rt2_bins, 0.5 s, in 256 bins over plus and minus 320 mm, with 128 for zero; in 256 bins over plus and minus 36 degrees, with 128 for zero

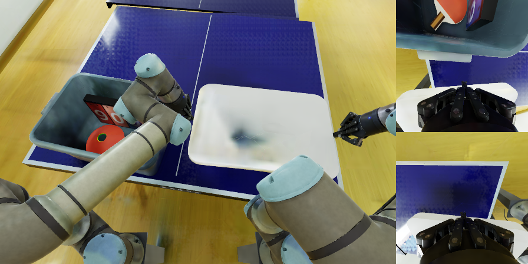R 386 -507 273, 18 34 -92, -98 15 -13, 1. L 471 38 268, 7 -35 -93, 98 -14 13, 0. Camera -3 5 979, 50 1 -87, 0 -100 -1

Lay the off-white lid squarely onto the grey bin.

0 129 138 133 128 128 126 255 130 138 133 128 129 127 255
